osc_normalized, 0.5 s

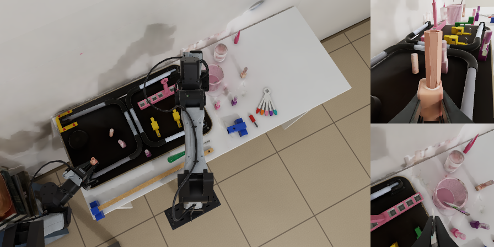R 402 -464 239, 53 -41 -74, -49 -86 13, 2. L 314 10 83, 42 -89 -19, -91 -41 -9, 19. Camera 15 -224 1249, 23 -12 -97, -45 -89 0

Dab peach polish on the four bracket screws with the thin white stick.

[0.075, -0.298, 0.005, -0.011, 0.006, -0.026, 1.00, 0.000, 0.000, 0.000, 0.000, 0.000, 0.000, 0.81]
